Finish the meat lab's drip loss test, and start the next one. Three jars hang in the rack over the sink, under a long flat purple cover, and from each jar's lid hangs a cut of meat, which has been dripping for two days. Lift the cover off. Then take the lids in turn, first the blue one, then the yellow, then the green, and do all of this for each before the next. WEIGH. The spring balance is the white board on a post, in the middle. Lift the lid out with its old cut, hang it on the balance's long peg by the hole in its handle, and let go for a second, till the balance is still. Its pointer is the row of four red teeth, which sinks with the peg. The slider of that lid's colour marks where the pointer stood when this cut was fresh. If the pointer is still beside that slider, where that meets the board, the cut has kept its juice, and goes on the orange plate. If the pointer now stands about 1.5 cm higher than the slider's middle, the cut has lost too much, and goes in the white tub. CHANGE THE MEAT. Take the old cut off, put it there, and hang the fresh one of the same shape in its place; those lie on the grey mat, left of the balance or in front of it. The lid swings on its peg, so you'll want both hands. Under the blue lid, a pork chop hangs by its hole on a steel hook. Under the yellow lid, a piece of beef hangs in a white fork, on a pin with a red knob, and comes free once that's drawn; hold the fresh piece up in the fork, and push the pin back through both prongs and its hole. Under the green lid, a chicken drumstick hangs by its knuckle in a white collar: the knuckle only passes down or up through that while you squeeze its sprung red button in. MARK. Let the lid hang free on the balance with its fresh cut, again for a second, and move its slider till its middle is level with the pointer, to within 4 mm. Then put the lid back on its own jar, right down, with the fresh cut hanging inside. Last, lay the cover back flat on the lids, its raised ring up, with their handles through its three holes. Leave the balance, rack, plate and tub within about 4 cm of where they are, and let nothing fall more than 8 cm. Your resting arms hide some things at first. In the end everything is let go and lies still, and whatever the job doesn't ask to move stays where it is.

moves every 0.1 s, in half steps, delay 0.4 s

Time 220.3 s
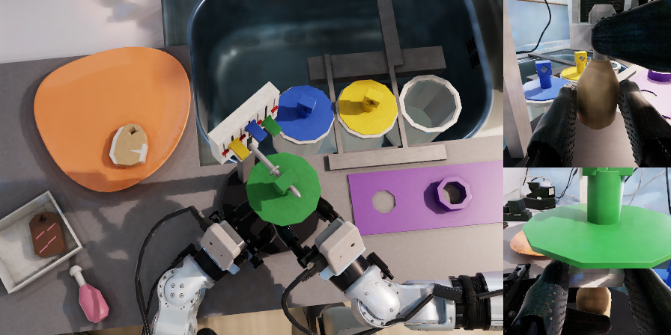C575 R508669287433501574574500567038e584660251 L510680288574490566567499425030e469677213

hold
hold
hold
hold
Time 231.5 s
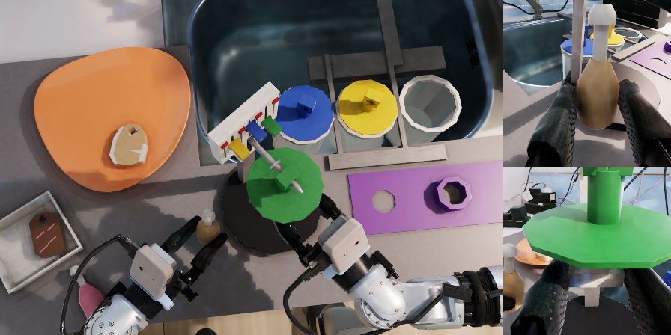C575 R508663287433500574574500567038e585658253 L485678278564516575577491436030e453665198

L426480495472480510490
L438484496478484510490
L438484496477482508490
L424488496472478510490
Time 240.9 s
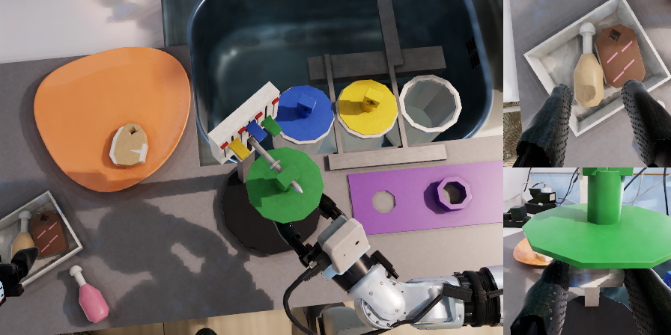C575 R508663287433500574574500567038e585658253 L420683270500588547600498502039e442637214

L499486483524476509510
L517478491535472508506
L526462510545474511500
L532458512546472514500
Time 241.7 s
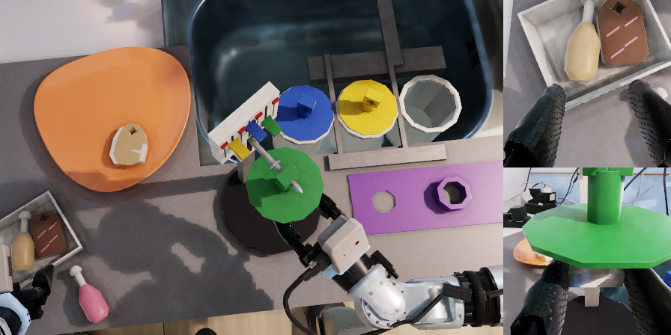C575 R508663287433500574574500567038e585658253 L424688263488582557598502519049e443643199

L535474479531476515500
L525480478523480515500
L506484485513488514500
L506492485509490511500
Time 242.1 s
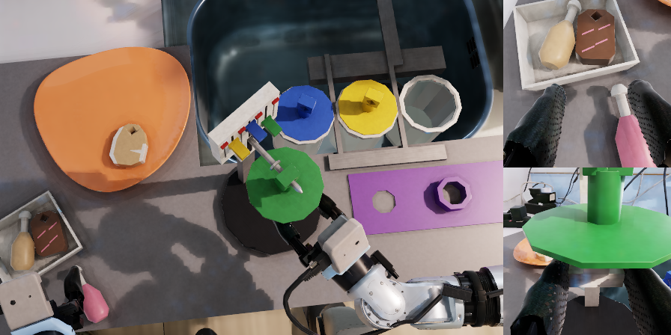C575 R508663287433500574574500567038e585658253 L434686261474566570594500535049e449653187

L507498483507490511500
L510502480506490508500
L505500483504492507500
L505502485504492507500
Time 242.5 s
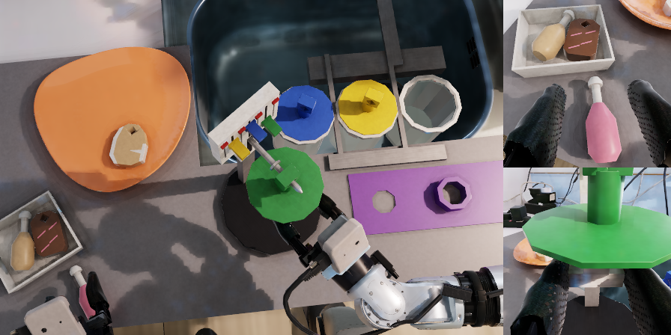C575 R508663287433500574574500567038e585658253 L440684259464554576590498544049e457659180

L505502485504492507500
L505504485502492507500
L505504483502492507500
L502504486500494506500
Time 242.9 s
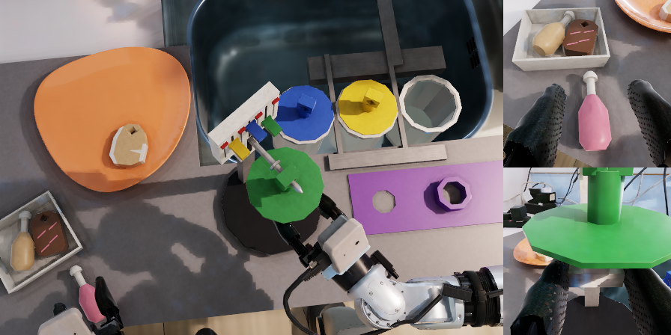C575 R508663287433500574574500567038e585658253 L443683257459549577588497548049e462662177

L497502489498496506500e498488491
L494504492e491486495
L494506492
L495508490
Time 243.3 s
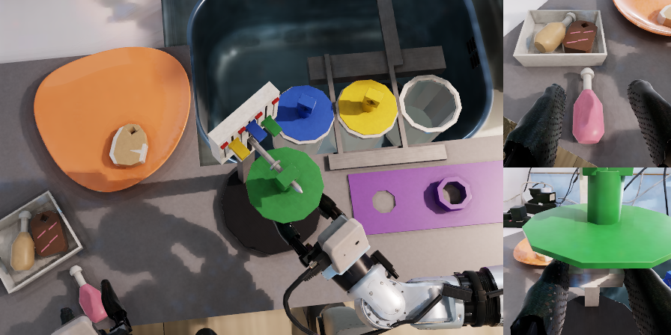C575 R508663287433500574574500567038e585658253 L445683255456545577586497551049e465663175

L495508490494498500500
L495508490494498500500
L495508490493498502500
L492506491
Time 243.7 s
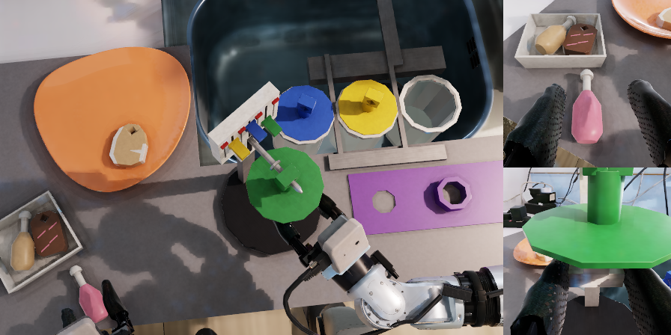C575 R508663287433500574574500567038e585658253 L445683256455544578586497551049e465662175

L494506492
L494506492
L495506490
L494506492
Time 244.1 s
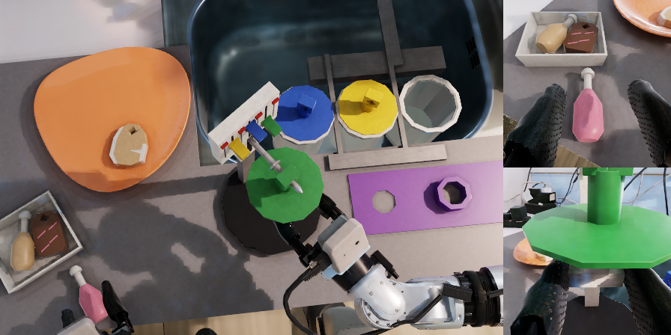C575 R508663287433500574574500567038e585658253 L445683255455544577586498552049e464662175

L494506492
L495506490
L495506490
L494506492
L494506492
L495506490
L494506492
L494506492
L495506490
L495506490
L494506492
L494506492
L495506490
L491530489485498495500
L486554485474498488500
L485562487465498483500
L489558486463498483500
L493546489465498483500
L493540488465496483500
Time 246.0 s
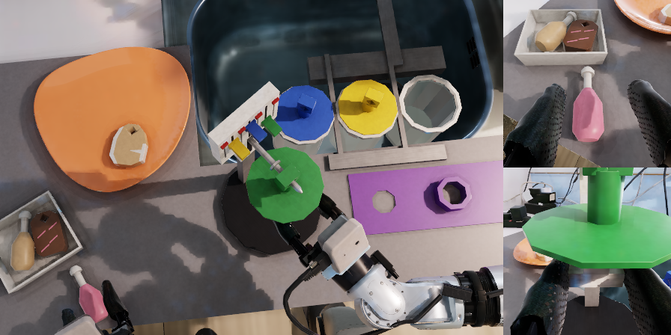C575 R508663287433500574574500567038e585658253 L445685255456547576586498551049e463662176

L493528488476498489500
L496522486485498494500
L494514486492498500469
L493508489494498500469
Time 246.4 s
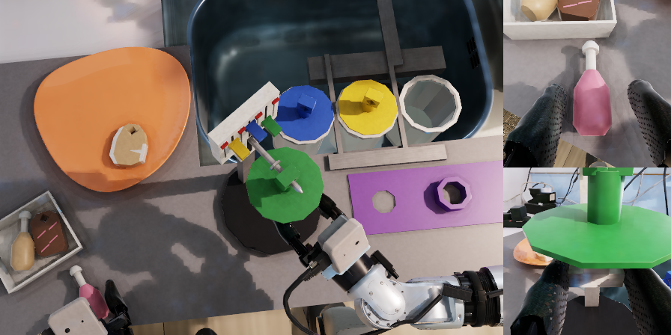C575 R508663287433500574574500567038e585658253 L444693256462566565586499551049e458662182

L493506489496498501483
L493506489496498501489
L493506489496498501489
L491506489495498503489
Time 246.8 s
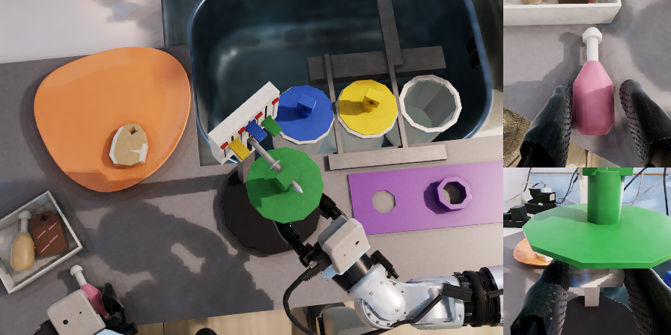C575 R508663287433500574574500567038e585658253 L444695256464570562586498551030e456662184

L490498491495506503490
L490490491495516503490
L488488492496528501490
L487492494498534501490
L485496495499538504490
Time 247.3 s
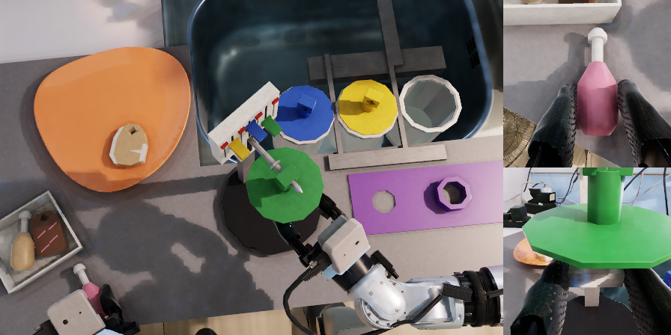C575 R508663287433500574574500567038e585658253 L444695256465570562586498551030e456661184

L480496498498540506490
L478498498498540506490
L476498497500540506490
L476498495500538506490
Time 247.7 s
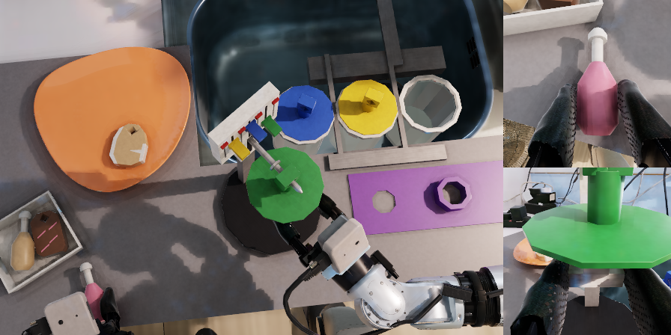C575 R508663287433500574574500567038e585658253 L445693255479571567594497533030e453656182

L478498498500538506490
L480504498498534506490
L481512494498528506490
L483510495498514506490
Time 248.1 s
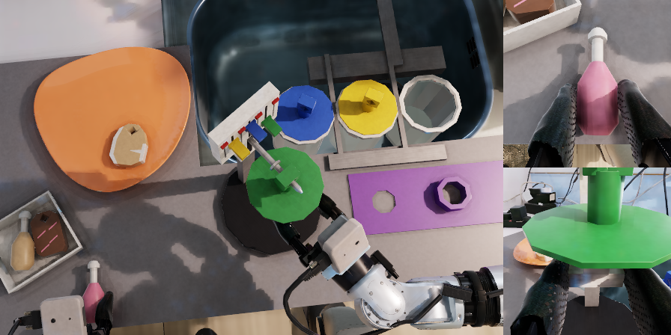C575 R508663287433500574574500567038e585658253 L445693255497571571600497507030e451650181

L483506495498504506490
L485502495499500504514
L483502495497498503507
L483500495
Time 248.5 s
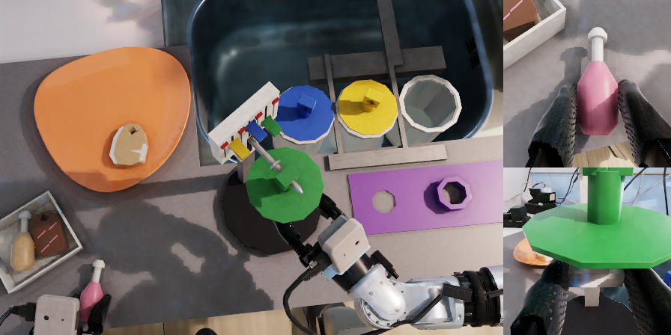C575 R508663287433500574574500567038e585658253 L444694255512570570599497486030e449647183

L483500495496498505500
L485500494496498505500
L485500495498496506500
L485500495498496506500
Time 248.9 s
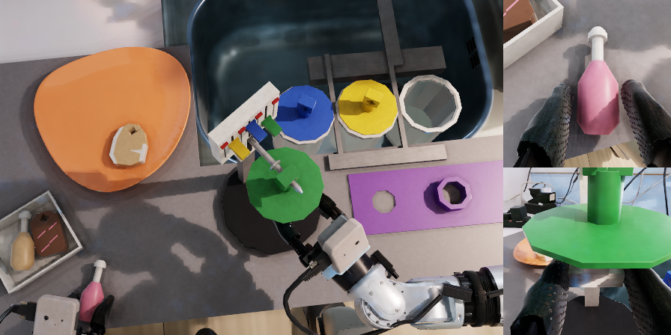C575 R508663287433500574574500567038e585658253 L444695256514570571599497484038e449647183

L485502494483498508500
L484502491468498509500
L486504490458496508500
L489508486455494505500
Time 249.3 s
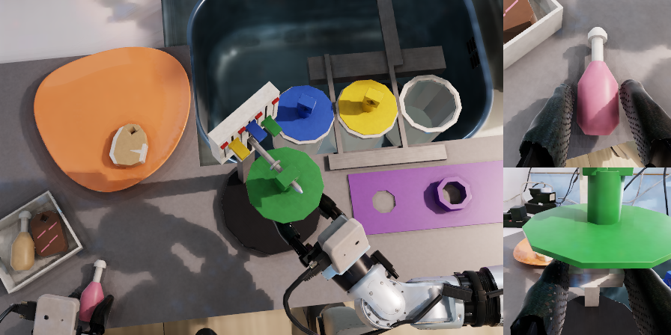C575 R508663287433500574574500567038e585658253 L444695256514570571599497483037e448646184

L489512482452494507500
L486514477452492507500
L486516471450492508500
L484516468448492507500
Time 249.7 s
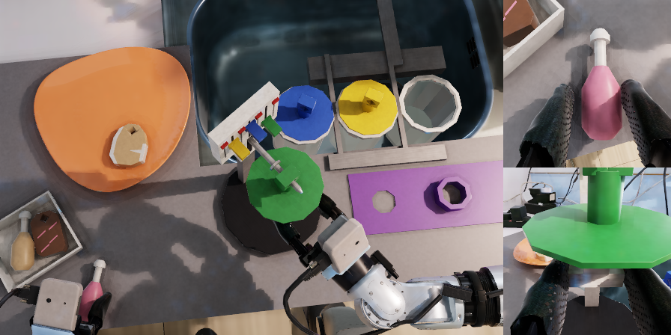C575 R508663287433500574574500567038e585658253 L443694257511580559598500481037e445643190

L482516468447492509500
L481518465447490509500
L476516468462490510500
L477512472479490506500
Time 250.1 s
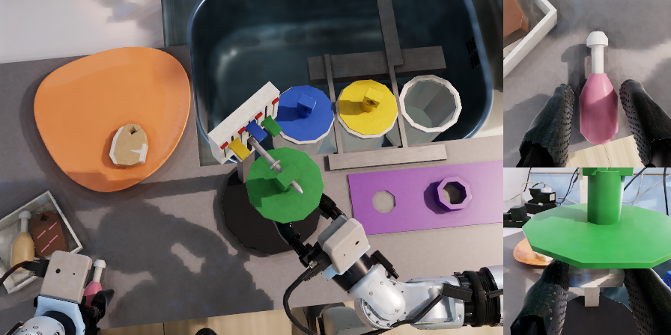C575 R508663287433500574574500567038e585658253 L444693258508593536598500480037e443641203

L478506481493492504482e499484498
L483498495499494504482e499484498
L488496499499494502489
L490498499499494502489
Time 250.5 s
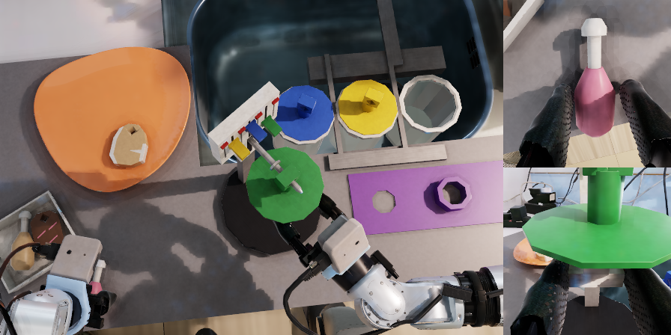C575 R508663287433500574574500567038e585658253 L444696255505599515598498481037e442641212

L489496501501494502489
L489486501517494499490
L489478503532494497490
L493468508543496494490
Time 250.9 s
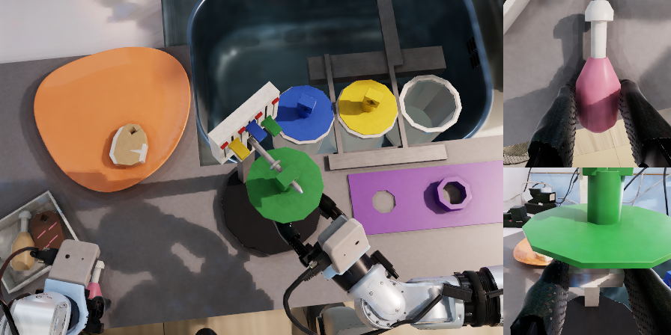C575 R508663287433500574574500567038e585658253 L443696254504599513598499482030e442640211

L496460520550498494490
L497448530554498493490
L497436545558500494490e515468444
L498424562564500496490e513514443
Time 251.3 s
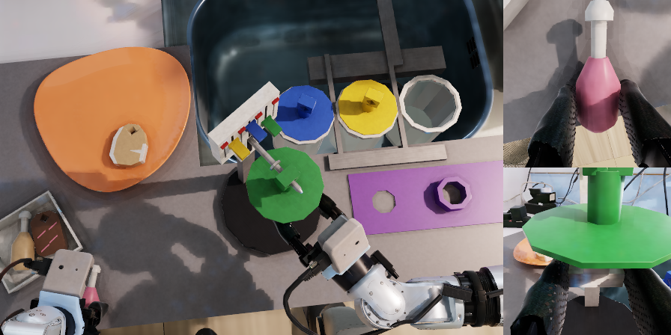C575 R508663287433500574574500567038e585658253 L442696251506597524599498484030e442636204

L489414566566500501490
L477434543543500511490
L479460523520502510490
L482480511505500510490
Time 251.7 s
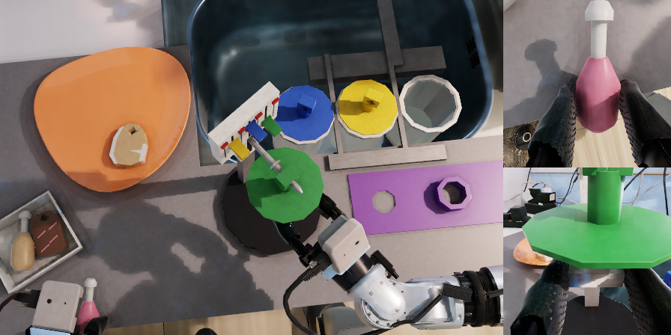C575 R508663287433500574574500567038e585658253 L444694250512589544599493486030e444630193

L482490503502498507490
L482492503502498507490
L483494501500498506490
L483494501501496504490
